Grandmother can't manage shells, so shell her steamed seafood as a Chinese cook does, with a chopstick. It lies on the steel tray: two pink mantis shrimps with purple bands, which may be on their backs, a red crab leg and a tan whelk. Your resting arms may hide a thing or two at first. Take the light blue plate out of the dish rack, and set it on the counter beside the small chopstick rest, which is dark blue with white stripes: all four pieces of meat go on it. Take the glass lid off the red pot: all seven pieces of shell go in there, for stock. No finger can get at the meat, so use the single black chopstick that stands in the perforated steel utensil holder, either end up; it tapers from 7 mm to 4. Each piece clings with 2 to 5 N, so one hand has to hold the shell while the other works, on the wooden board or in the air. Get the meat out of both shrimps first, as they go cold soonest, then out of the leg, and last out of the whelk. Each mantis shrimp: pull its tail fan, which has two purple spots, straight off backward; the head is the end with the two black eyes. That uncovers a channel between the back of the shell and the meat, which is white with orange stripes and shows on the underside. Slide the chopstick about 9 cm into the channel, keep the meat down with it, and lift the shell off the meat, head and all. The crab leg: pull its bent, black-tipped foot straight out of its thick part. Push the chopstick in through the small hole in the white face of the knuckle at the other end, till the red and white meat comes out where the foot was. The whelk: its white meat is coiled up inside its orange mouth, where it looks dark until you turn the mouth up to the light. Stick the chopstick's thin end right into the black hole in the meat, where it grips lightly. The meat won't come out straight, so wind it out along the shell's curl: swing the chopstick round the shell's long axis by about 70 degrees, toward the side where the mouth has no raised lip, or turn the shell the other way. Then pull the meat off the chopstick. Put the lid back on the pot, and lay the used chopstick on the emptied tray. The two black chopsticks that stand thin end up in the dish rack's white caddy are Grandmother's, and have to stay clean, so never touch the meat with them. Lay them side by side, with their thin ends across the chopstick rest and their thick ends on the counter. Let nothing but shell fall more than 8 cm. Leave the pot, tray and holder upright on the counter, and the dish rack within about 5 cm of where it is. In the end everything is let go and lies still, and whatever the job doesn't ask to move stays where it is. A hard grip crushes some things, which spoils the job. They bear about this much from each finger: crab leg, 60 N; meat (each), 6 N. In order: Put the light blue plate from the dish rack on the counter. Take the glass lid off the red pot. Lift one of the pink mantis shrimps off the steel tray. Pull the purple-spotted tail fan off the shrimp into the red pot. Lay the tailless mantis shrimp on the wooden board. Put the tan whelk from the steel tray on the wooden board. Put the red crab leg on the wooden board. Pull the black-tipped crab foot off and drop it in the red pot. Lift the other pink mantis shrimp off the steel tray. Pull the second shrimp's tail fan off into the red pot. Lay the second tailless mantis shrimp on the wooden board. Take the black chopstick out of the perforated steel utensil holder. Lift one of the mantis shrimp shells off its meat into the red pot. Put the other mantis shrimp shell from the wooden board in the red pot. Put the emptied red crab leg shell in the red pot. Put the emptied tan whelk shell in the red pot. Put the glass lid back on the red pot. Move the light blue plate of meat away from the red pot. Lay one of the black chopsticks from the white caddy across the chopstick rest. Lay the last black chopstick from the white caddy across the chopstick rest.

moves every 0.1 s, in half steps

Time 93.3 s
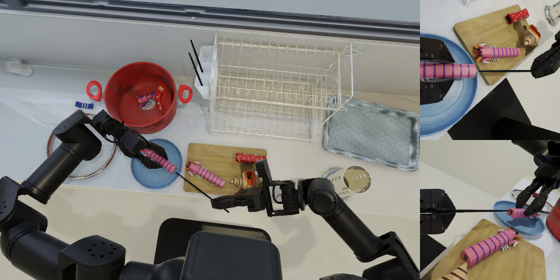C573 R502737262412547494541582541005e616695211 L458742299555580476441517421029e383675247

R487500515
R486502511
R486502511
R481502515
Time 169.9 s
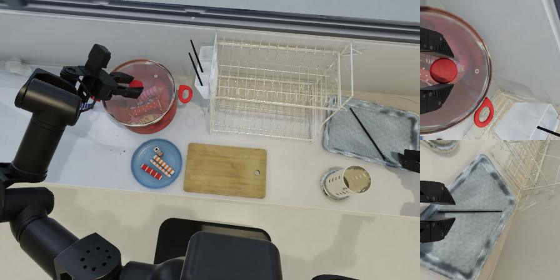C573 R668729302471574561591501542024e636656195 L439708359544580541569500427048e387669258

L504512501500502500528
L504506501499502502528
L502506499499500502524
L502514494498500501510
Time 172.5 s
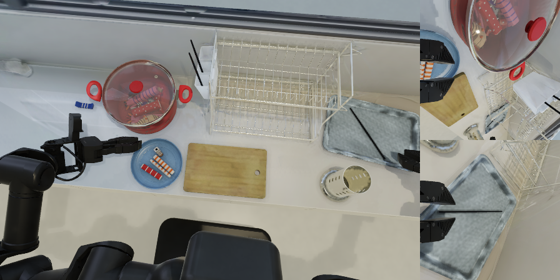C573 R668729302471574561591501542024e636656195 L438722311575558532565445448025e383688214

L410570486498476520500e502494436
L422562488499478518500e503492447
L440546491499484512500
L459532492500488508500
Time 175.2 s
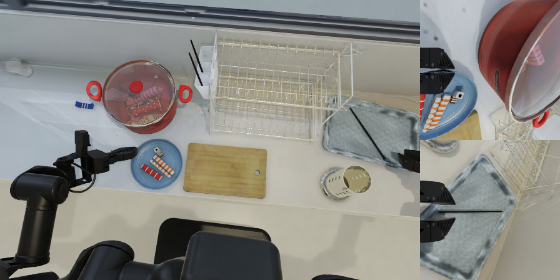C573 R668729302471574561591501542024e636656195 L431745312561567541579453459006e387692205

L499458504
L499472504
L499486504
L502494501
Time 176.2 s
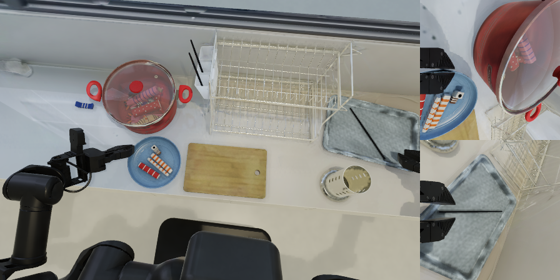C573 R668729302471574561591501542024e636656195 L429740312561567543579454460006e387691204

L443494475498488499496
L427492466498484499496
L414492466498480499496
L411492468498480499496
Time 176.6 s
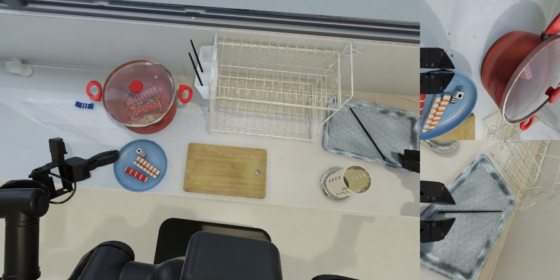C573 R668729302471574561591501542024e636656195 L415738306556567549583453469006e388690196

L407492477498478501496
L404494480498476501496
L403496488500474500495
L402498492500472500496
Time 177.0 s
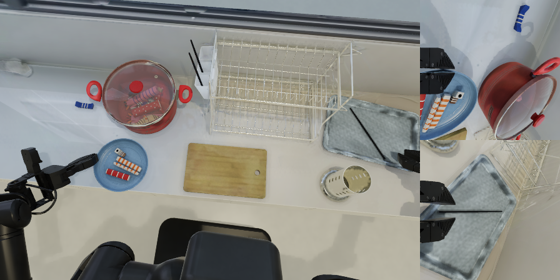C573 R668729302471574561591501542024e636656195 L396736303547567557587453484006e389689191

L402498500498472499496
L404498507498470499496
L407498519500470500495
L408498523501470498496
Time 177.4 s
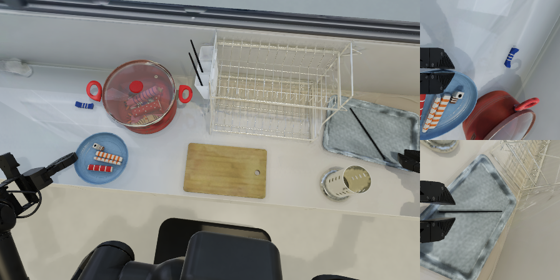C573 R668729302471574561591501542024e636656195 L377736305534568565588453502006e389690193

L410502530501470498496
L412500537500470500495
L417502542501470498496
L418500547502468499496
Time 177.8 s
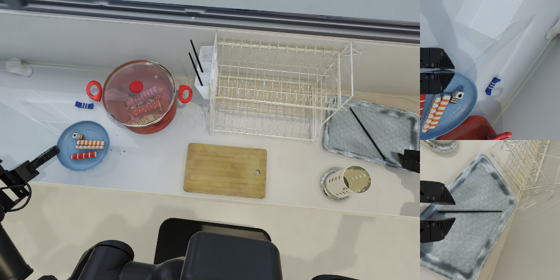C573 R668729302471574561591501542024e636656195 L359737312519568571586453522006e389693201

L419504547501468498496e493504546
L421504548501470498496e488498547
L418508545500470500496
L422508546501470498495
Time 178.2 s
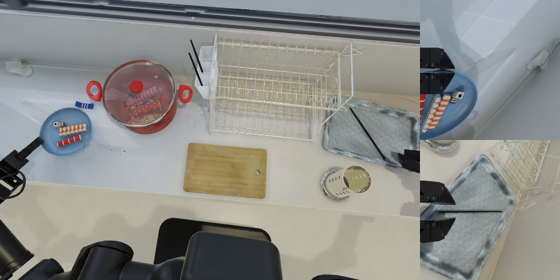C573 R668729302471574561591501542024e636656195 L342738321503568573579453540006e388694211

L423504550502470499496
L421502550502470501496
L423506548501470498496
L423506550501470498496
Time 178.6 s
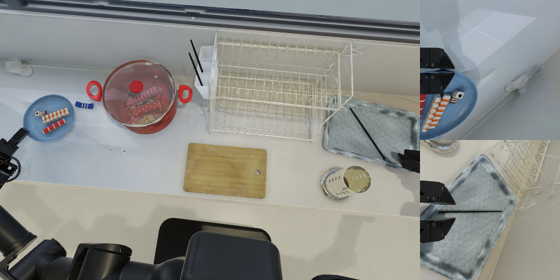C573 R668729302471574561591501542024e636656195 L325739331487568572568453556006e388694223

L438518542501476498496
L453532532500482500496
L475540515498490499496
L492538506
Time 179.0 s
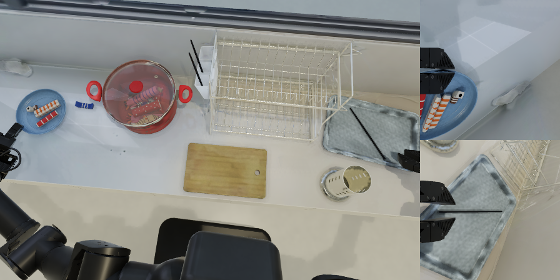C573 R668729302471574561591501542024e636656195 L317745336480568570561453563006e387692231

L498522501500500500518
L500508500500500500518
L500502500500500500514
L500504500500500500506
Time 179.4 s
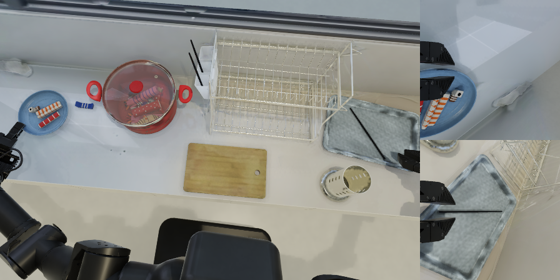C573 R668729302471574561591501542024e636656195 L317746336480567571561452563021e388692232

L501504498
L499506498
L501506498
L501506498
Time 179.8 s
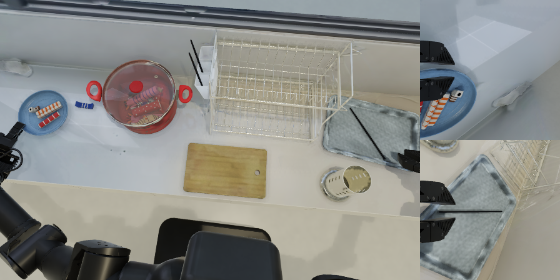C573 R668729302471574561591501542024e636656195 L317746336480567571561452563022e387692232

hold
hold
L496484493
L489466486
L520444489507506504500
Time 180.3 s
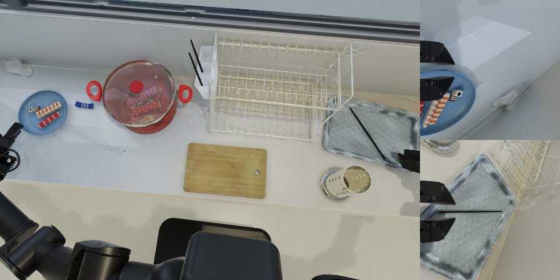C573 R668729302471574561591501542024e636656195 L317742335480567572562452562022e388693230

L556434495513512506500
L598446500517518505500
L615446507522522509500
L625452507522524509500
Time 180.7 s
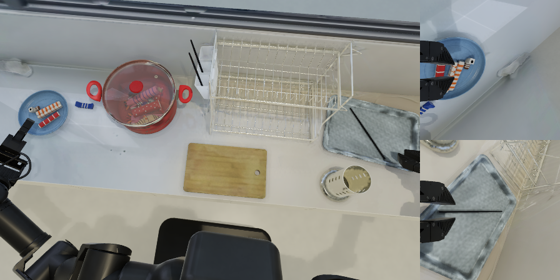C573 R668729302471574561591501542024e636656195 L338732336488557582571448547022e395702220

L627450508522522509500
L626448510523522507500
L628452510523524507500
L630452511522524509500
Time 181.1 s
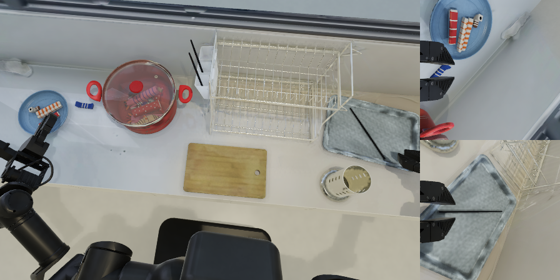C573 R668729302471574561591501542024e636656195 L363722338500542591580445526022e405709211

L633456510522522509500
L633454508523522507500
L633456508521524506500
L633454510521524508500
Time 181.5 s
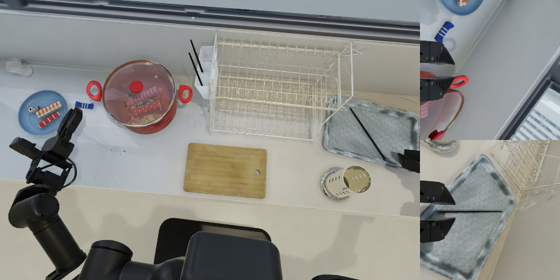C573 R668729302471574561591501542024e636656195 L389712340513527595585447504022e413713204

L635454510523524507500
L635456508523524507500
L635458508521524506500
L637454509521524506500e501498488
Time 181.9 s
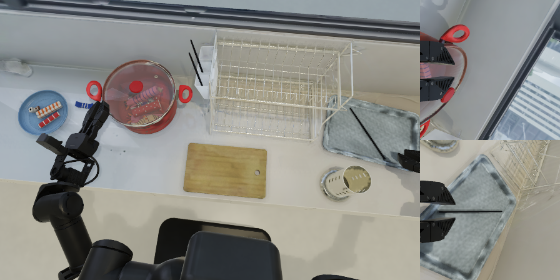C573 R668729302471574561591501542024e636656195 L416703342527512595586453482022e418715201

L635454508523524507500e493496494
L636460506521524506500
L638458507521524506500
L637452509523524507500
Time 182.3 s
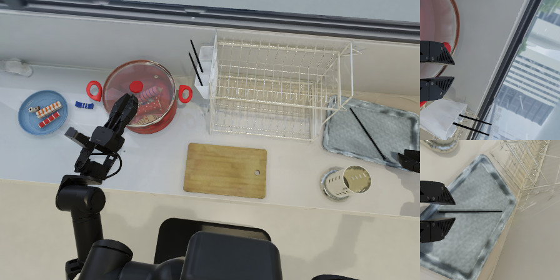C573 R668729302471574561591501542024e636656195 L442695344542500591584462461022e419716203

L637450509524526505500e489502536
L635450508524526505500e485502546
L633458508521524506500
L623460507519522506500
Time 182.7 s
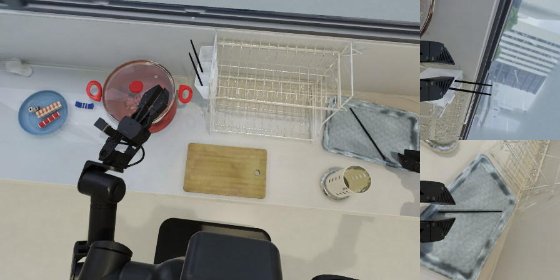C573 R668729302471574561591501542024e636656195 L468685345556488582577473443022e419717211

L610460507519520506500
L581470507513514504500
L559478505510510503500
L529488502506506502500e492496521
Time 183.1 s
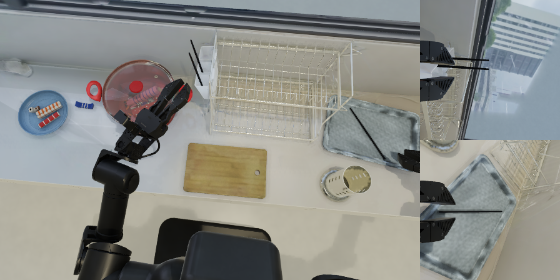C573 R668729302471574561591501542024e636656195 L483680346564483575572481434022e421718219

L510496501e489496509
hold
hold
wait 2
L506496516502500501500
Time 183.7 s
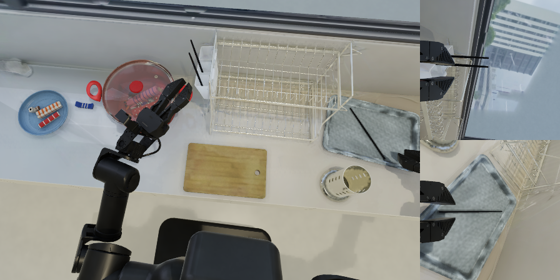C573 R668729302471574561591501542024e636656195 L484680347565482574572481433022e420717221

L511492532503500503500
L523484550505500506500
L532482561507500506500
L532484553
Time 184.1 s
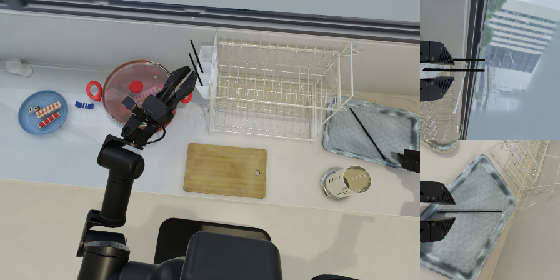C573 R668729302471574561591501542024e636656195 L488677357565482574573486433022e422717231

L531488538
L517494520500500500478
L507500506500500500478e491494510
L499502502500500500486e485494502
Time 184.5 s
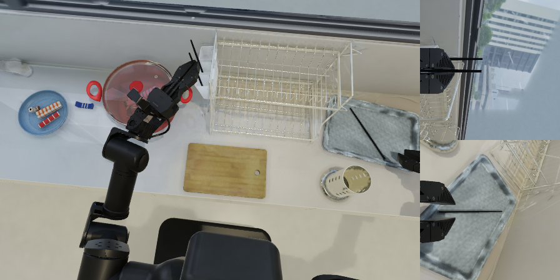C573 R668729302471574561591501542024e636656195 L491676360565481574573487433005e424716236

L500502500
L502502501
hold
L500486500
L498468501
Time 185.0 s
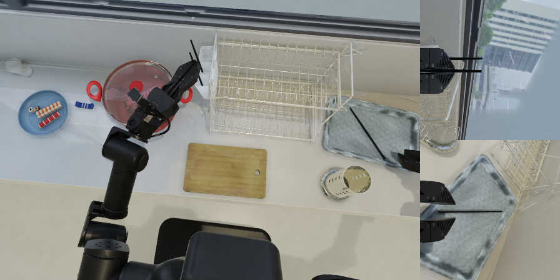C573 R668729302471574561591501542024e636656195 L492675360565482574572486433005e423715237

L494436500
L489412501
L488396499
L487394500
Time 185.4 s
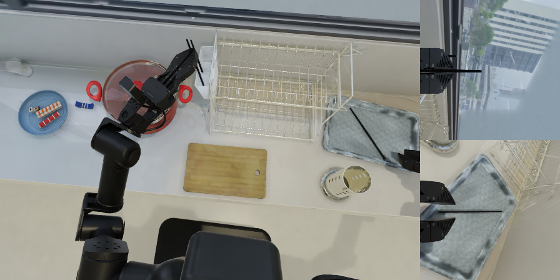C573 R668729302471574561591501542024e636656195 L490660361565483574572485433005e421712244

L487396500
L488400499
L490420499
L492438500
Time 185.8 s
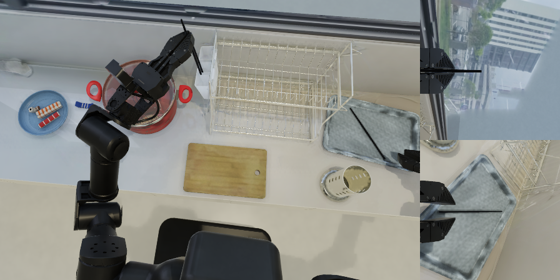C573 R668729302471574561591501542024e636656195 L489643361565482574572486432005e420708252

L494468498
L496484499
L498496499
hold
L480498505495500503496
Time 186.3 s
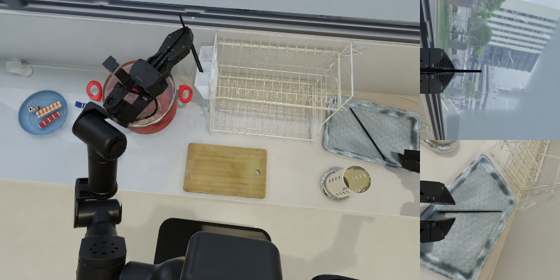C573 R668729302471574561591501542024e636656195 L488641361566483573572486432005e419706254

L462498510491500504496
L425494520486498506496
L405496524480500511496
L378490531476500512496
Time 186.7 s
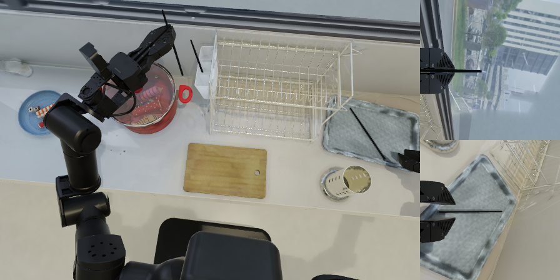C573 R668729302471574561591501542024e636656195 L474642364567497574572482433005e411698258

L367490534473500513496
L362490537473498513496
L365488535471498512496
L365492533469500512496
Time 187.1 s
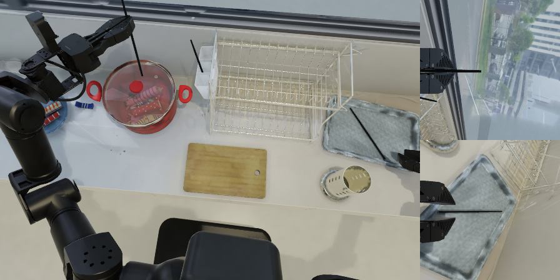C573 R668729302471574561591501542024e636656195 L448642370567518572574475437005e397679263

L368494532471502514496
L367502534468500516496
L368506532468498516496
L372520525468496516496
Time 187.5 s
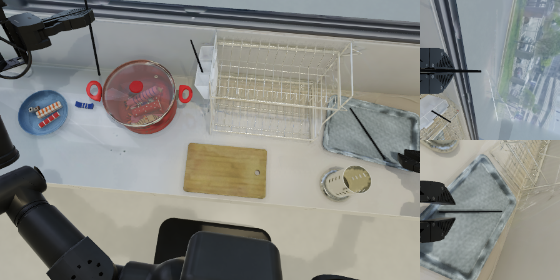C573 R668729302471574561591501542024e636656195 L422643376565541564576470442005e390653267

L373534519465496519496
L385558510467494521496
L396572501469492522496
L408596488468488524496
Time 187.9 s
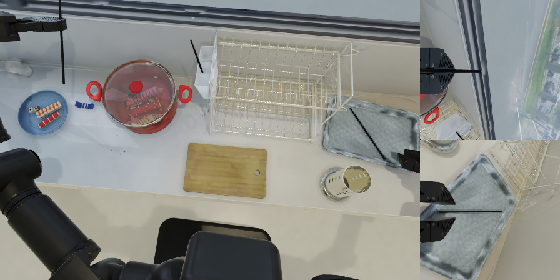C573 R668729302471574561591501542024e636656195 L399656377554564554583470453005e396638272

L425608480470488523496
L443618473475490522496
L457626469477490522496
L465630465478490525496
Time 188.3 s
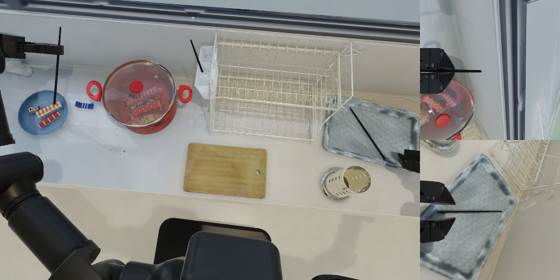C573 R668729302471574561591501542024e636656195 L387680372538581546591477465005e394642272

L469628464481490523496
L471626462481490522496
L469626462479490521496
L471626462479490523496
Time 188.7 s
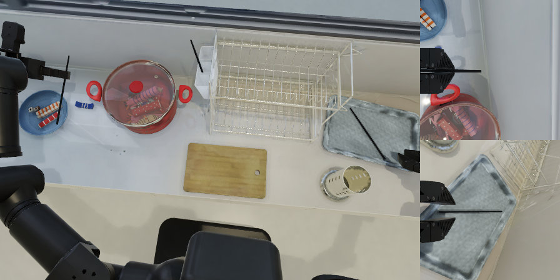C573 R668729302471574561591501542024e636656195 L380705365520591536596489476005e391652268

L469628462479490523496
L471626462479490521496
L471626462479490521496
L475616465480490517496
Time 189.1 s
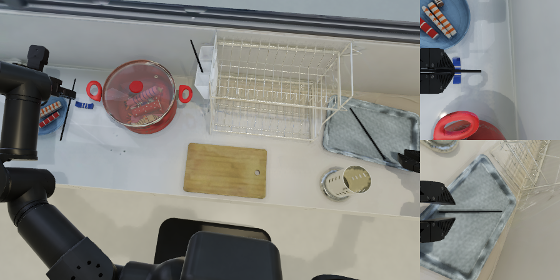C573 R668729302471574561591501542024e636656195 L373730358502597523599502484005e393660269

L476604468483492516496
L481576478488494513496
L488556484491496508496
L494526492
